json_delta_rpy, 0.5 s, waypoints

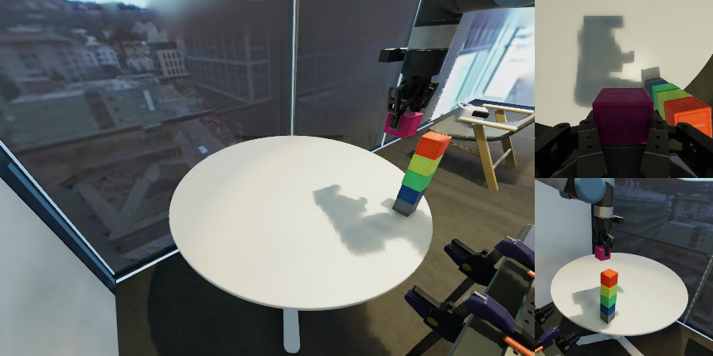R 494 -75 318, -1 1 -100, -19 -98 0, 42. Camera 275 490 505, 69 -45 -57, -57 -82 -4

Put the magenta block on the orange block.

{"arm": {"position": {"x": -55.8, "y": -95.0, "z": 18.6}, "rotation": {"roll": 0.0, "pitch": -0.4, "yaw": 10.1}, "grip": 0.03}}
